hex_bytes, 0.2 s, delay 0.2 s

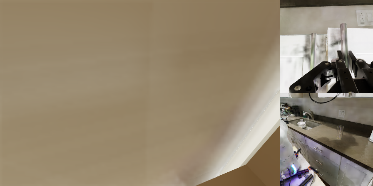R 152 484 971, 78 58 23, -28 0 96, 13. Camera 997, 0 58 82, 100 0 0

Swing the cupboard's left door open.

8BD8606EF800800800FFF
